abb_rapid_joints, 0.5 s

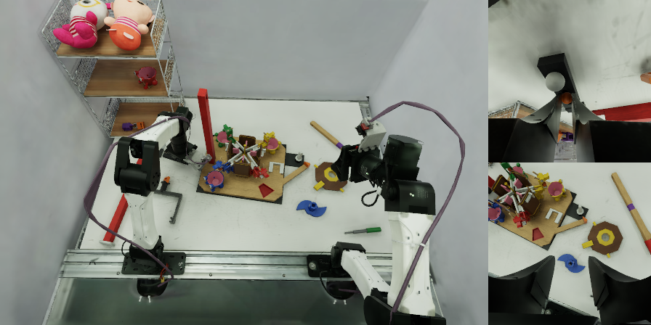R joints -5 52 72 -58 -22 -10, 230 -267 299, 77 30 -56, 32 -95 -7, 48. L joints -9 120 90 -60 -2 112, 408 283 32, 0 3 -100, -86 51 1, 15. Camera -160 31 953, 51 -2 -86, 1 -100 3
T_ROB_R: MoveAbsJ [-5.2,51.9,72.4,-58.3,-21.7,-10.0], vmax, fine, tool0;
T_ROB_R: g_MoveTo 47.6;
T_ROB_L: MoveAbsJ [-9.4,120.3,89.8,-60.0,-2.3,111.9], vmax, fine, tool0;
T_ROB_L: g_MoveTo 14.9;

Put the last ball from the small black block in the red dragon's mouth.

T_ROB_R: g_MoveTo 48.3;
T_ROB_L: MoveAbsJ [-9.6,118.0,97.2,-68.8,-2.3,111.7], vmax, fine, tool0;
T_ROB_L: g_MoveTo 0.0;
